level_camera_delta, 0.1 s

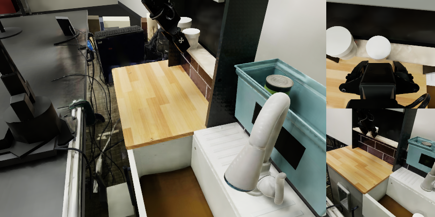R 32 206 534, 53 82 23, 38 2 -92, 47. Camera 360, -2 61 79, 100 4 0

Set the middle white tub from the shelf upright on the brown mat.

R511501506500500500501
